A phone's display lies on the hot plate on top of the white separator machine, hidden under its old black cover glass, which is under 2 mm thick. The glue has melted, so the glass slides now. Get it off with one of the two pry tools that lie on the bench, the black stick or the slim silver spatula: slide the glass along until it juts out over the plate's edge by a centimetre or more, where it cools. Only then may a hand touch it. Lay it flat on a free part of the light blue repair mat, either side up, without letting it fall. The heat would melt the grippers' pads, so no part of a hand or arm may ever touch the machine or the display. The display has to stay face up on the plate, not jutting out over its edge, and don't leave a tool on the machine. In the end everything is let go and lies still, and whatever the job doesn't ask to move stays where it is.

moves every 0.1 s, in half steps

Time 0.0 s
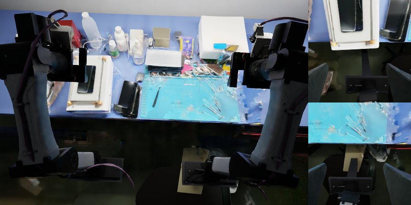C569 R572644324499589546600502497087 L432643328502588547600501496087

L515508503503502500460
L531516506507504499460
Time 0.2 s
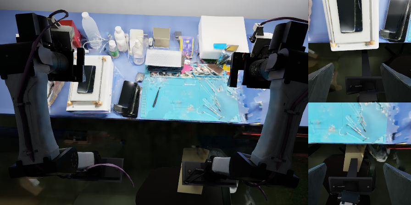C569 R572644324499589546600502497087 L433644328502588547600501494059

L562532509513506497467
L583538507517506496489
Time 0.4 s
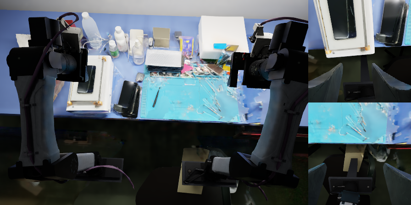C569 R572644324499589546600502497087 L438648331505586551600500490040

L607548506523506494494
L619558507525504493500
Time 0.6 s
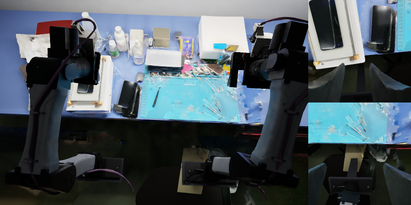C569 R572644324499589546600502497087 L449652333509581557599500484037

L622566507522502492500
L618568510522500492500
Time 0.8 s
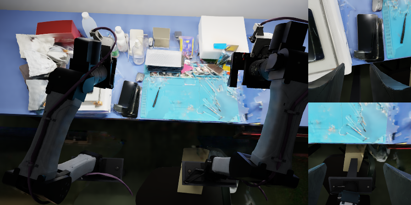C569 R572644324499589546600502497087 L461658334514576563598499479037

L617570514523498494500
L615570512525498495500
